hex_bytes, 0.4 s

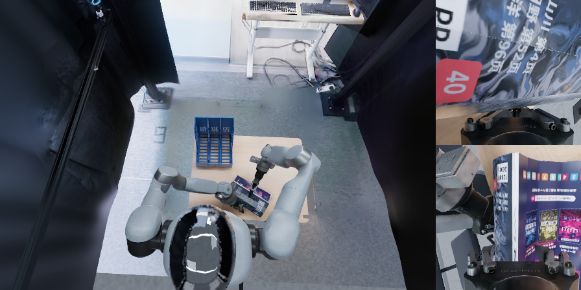R 208 1348 180, -31 66 -69, 36 75 55, 64. L 169 1448 74, 46 81 -37, 76 -57 -29, 0. Camera 1456, 0 94 35, 100 0 0

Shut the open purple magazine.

7EF7FD8007FF7FF80A69D800800800800800800FFF
